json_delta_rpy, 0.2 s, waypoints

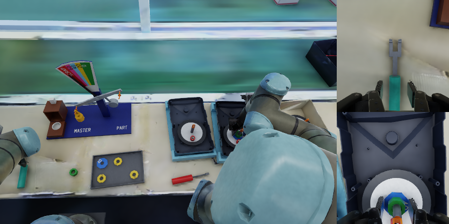R 359 -331 62, -1 0 -100, -13 -99 0, 43. L 242 525 53, 0 0 -100, 19 -98 0, 43. Camera 4 1 799, 53 -5 -85, -3 -100 4

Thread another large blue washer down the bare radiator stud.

{"right": {"position": {"x": 0.1, "y": 2.5, "z": 54.4}, "rotation": {"roll": 0.0, "pitch": -0.4, "yaw": 1.3}, "grip": 0.62}, "left": {"position": {"x": -0.2, "y": -0.1, "z": 0.1}, "rotation": {"roll": 0.0, "pitch": 0.1, "yaw": 0.0}, "grip": 0.48}}
